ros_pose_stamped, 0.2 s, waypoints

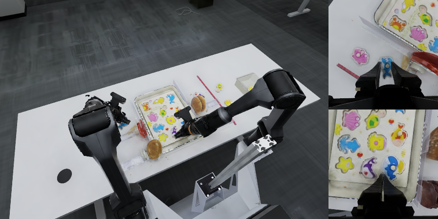R 197 -35 33, 34 2 -94, 11 -99 2, 0. L 393 220 46, 22 -34 -92, -84 -54 0, 28. Camera -97 217 748, 52 -24 -82, -43 -90 0
right_pose: {position: {x: 0.1971, y: -0.0346, z: 0.0334}, orientation: {x: 0.983, y: 0.057, z: 0.174, w: 0.001}}
right_gripper: {position: 0.0000}
left_pose: {position: {x: 0.3935, y: 0.2196, z: 0.0461}, orientation: {x: 0.858, y: -0.470, z: 0.180, w: 0.098}}
left_gripper: {position: 0.0279}

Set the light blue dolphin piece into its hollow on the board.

right_pose: {position: {x: 0.1960, y: -0.0325, z: 0.0214}, orientation: {x: 0.983, y: 0.060, z: 0.173, w: -0.003}}
left_pose: {position: {x: 0.3877, y: 0.2192, z: 0.0180}, orientation: {x: 0.858, y: -0.473, z: 0.173, w: 0.105}}
left_gripper: {position: 0.0284}
